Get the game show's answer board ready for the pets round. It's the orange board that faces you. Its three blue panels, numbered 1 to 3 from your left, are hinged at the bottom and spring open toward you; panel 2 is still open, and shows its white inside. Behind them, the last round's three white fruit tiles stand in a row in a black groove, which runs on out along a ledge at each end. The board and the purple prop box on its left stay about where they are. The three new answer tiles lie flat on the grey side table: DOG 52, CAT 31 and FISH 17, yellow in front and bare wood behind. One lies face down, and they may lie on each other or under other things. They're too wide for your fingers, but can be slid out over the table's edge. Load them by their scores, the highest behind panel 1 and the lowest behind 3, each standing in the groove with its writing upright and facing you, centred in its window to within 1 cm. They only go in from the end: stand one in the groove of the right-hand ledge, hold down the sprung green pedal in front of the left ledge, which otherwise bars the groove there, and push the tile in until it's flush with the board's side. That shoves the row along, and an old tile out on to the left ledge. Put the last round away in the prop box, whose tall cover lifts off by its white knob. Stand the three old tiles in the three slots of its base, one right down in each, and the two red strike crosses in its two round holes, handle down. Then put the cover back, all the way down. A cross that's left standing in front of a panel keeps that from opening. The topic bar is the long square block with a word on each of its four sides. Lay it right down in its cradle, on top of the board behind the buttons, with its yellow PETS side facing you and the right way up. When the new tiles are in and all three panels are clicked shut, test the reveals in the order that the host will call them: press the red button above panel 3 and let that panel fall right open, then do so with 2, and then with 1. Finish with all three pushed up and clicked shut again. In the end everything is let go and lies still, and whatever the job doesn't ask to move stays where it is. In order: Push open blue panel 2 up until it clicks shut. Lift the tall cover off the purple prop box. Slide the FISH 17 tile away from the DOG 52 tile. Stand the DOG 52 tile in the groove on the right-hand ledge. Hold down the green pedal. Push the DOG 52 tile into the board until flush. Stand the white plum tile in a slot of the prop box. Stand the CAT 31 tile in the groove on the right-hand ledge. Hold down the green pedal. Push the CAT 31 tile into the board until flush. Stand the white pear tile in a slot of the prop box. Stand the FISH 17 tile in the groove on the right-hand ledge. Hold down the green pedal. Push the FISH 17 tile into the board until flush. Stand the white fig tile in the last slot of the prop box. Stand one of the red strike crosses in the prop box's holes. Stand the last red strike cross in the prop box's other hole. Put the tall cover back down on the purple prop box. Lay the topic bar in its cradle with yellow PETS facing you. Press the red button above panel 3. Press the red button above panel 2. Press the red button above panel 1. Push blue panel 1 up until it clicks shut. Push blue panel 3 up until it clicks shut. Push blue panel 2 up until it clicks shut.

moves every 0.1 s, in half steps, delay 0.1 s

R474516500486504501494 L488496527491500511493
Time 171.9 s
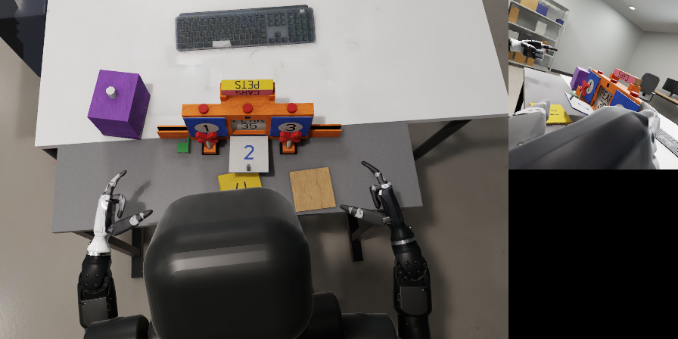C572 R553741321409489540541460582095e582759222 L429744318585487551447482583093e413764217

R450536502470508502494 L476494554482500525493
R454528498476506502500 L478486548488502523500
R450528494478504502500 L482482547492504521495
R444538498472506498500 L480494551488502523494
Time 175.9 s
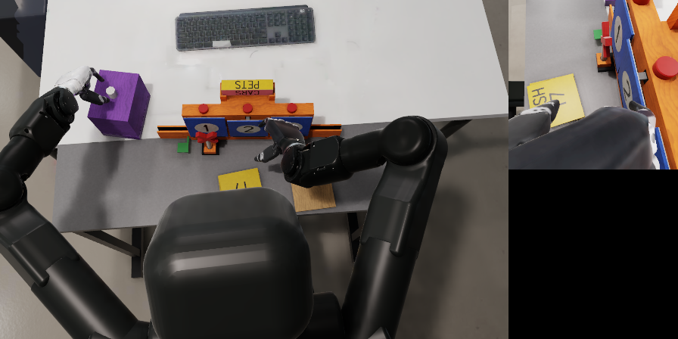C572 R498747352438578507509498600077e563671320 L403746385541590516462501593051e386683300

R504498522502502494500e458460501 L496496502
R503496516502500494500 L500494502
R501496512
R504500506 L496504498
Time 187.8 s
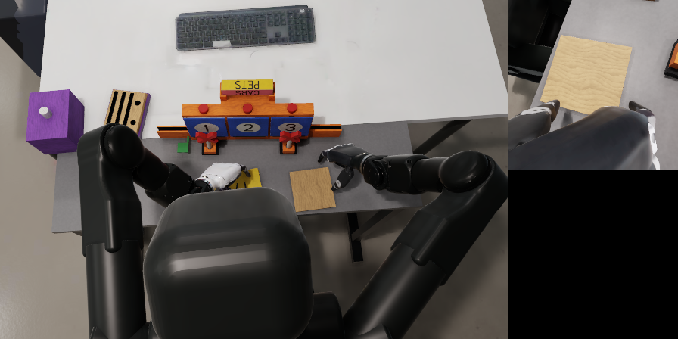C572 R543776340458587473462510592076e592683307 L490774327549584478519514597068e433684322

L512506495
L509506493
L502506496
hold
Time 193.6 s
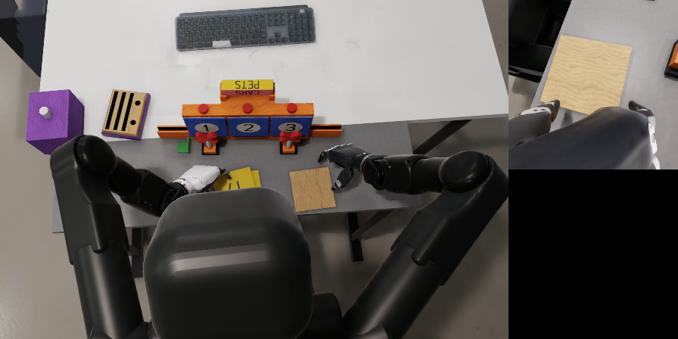C572 R543776340458587473462510592076e592683307 L475781328550584478522512597069e415691319

L428506502
L426508502e426502468
L427508504e421508464
L425508504
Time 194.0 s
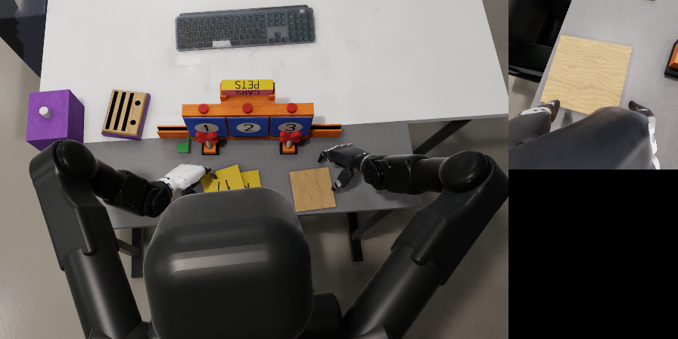C572 R543776340458587473462510592076e592683307 L464781329549584477523513597069e408690315

L427506504
L430506502
L431506505e433508455
L431506505e430514448
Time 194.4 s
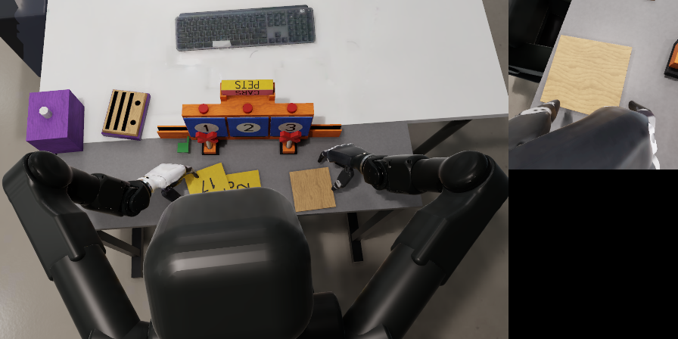C572 R543776340458587473462510592076e592683307 L452782329549584477522513597069e397690309

L427508506
L427508504
L452488502
L474470500e464482467
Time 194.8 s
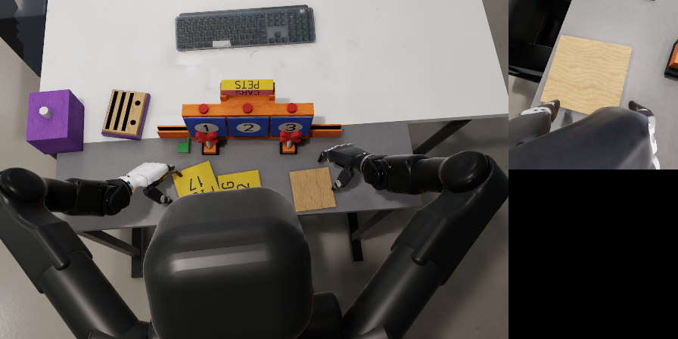C572 R543776340458587473462510592076e592683307 L439782330549584478520514597069e386690301

L486442501e461466461
L489420507506502496500
L503434514508504495500
L514454525510504495500
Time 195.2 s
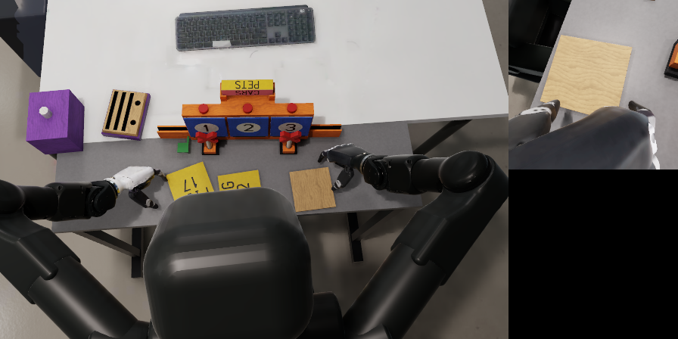C572 R543776340458587473462510592076e592683307 L433777327546585475518519597069e381686296

L521472518508506495500
L523478514509506493500
L523478514509504493500
L523478514507504492500
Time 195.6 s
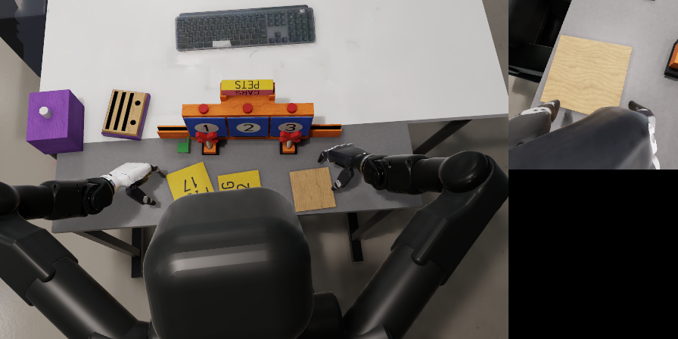C572 R543776340458587473462510592076e592683307 L433775328546585476518518597069e380684295

L517484511504504494500
L511488509
L506494504
L504498502
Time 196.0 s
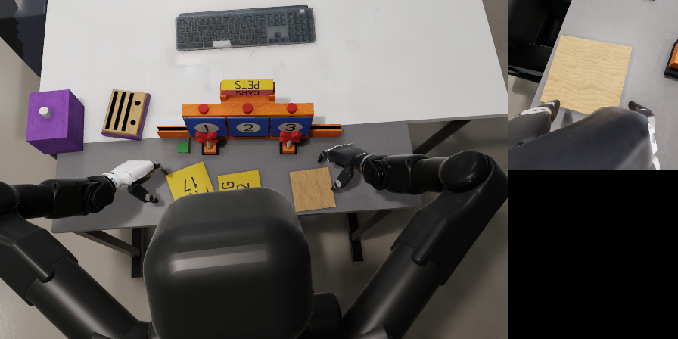C572 R543776340458587473462510592076e592683307 L435773329548585477520515597069e381683295

hold
hold
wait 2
R470498496 L507500492494492496500
R441496489 L513498487489486491500
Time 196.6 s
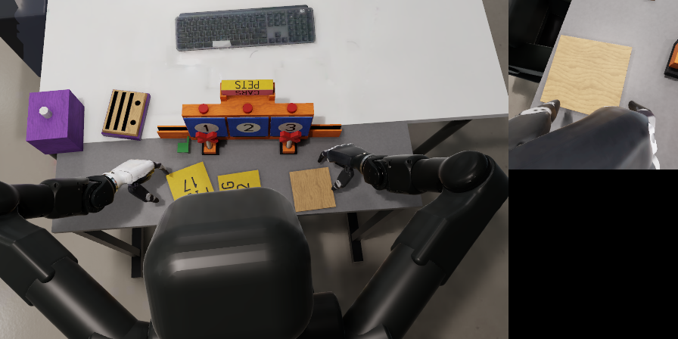C572 R543776339458587474463510592076e591683308 L435772329549584477519516597069e380684295

R421494486 L515500483485482489500
R439492491 L505502488491488493500
R442492493 L503504488491488493496
R434494493 L505502488487482491500
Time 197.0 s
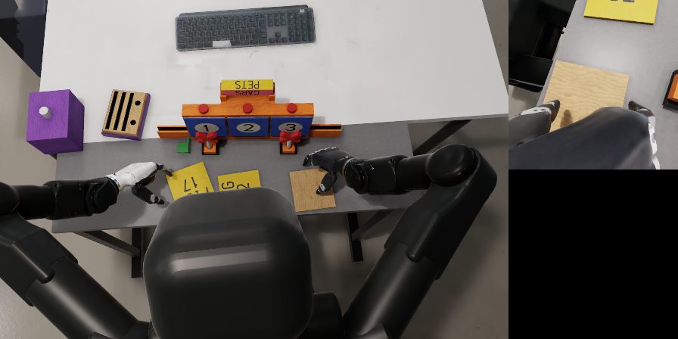C572 R532776337458586473462511592076e586684311 L438771328555579475514521597069e380684295

R421492490e431490539 L511502485485480489500
R437494489e437484533 L505504490491488493500
R441494491500494498500 L503504490491488493500
R432494493 L507502489487482491500
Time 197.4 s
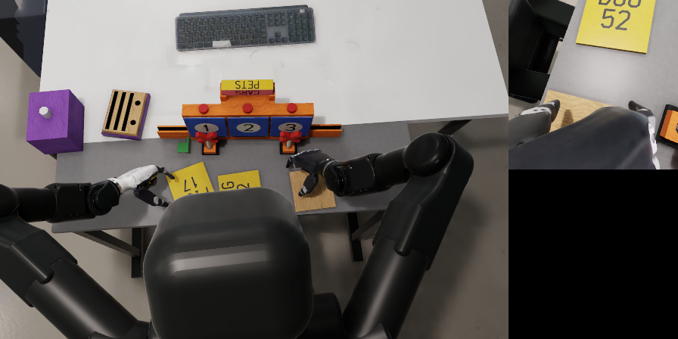C572 R520775336457586473463511592076e575683317 L441771326563573475505528596069e380685294

R422494492 L509504485483480489500
R439494491e434490523 L505504488489488493500
R440498495e426486522 L503504488491488493495
R432500499 L507502487487484491495
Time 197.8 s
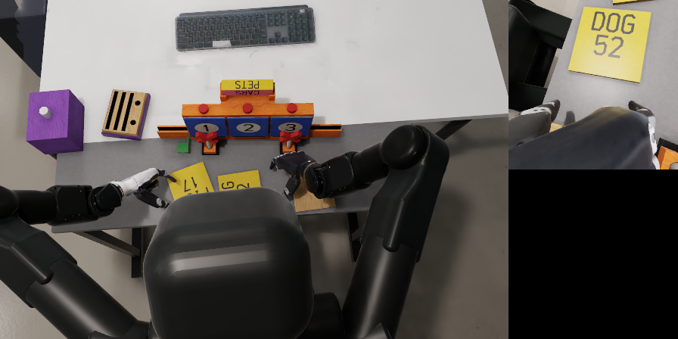C572 R509775334457586473464511593076e565683321 L443771324570567476498535594068e379687293

R414498497 L511502483483480489500
R442498499 L507502491491488493500
R445500506e427490510 L505502488491488493500
R445504512e419488510 L505502490489486491500
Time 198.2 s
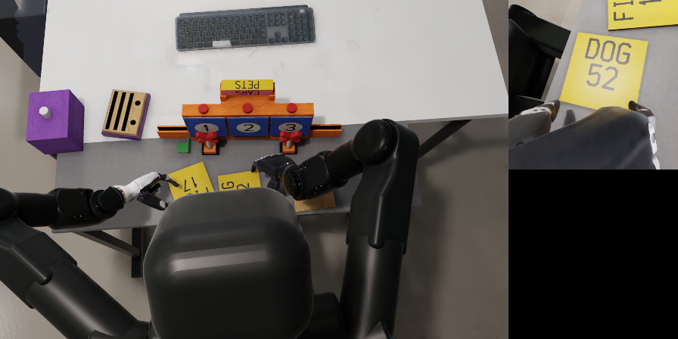C572 R498775333457586472463512592076e554683323 L445771323576561477493542590066e379688293

R439502515504496500500 L507502487489486491500
R443500510 L505502488491488493500
R461502507e450494500 L503502490492490495500
R480500504e460488499 L507500489487486491494
